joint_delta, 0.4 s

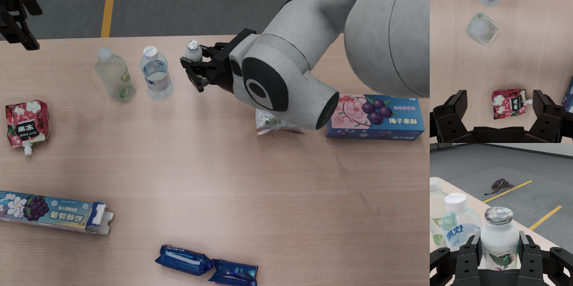R joints -12 28 31 -121 139 148 147, 625 26 146, 65 67 -37, 71 -70 -1, 35. L joints -4 6 8 -109 -1 115 45, 585 295 298, 0 -1 -100, -100 -9 0, 70. Camera 141 -1 772, 41 -1 -91, -4 -100 -1

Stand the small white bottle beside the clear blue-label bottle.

R508586484539490482445490 L500500500500500500500499
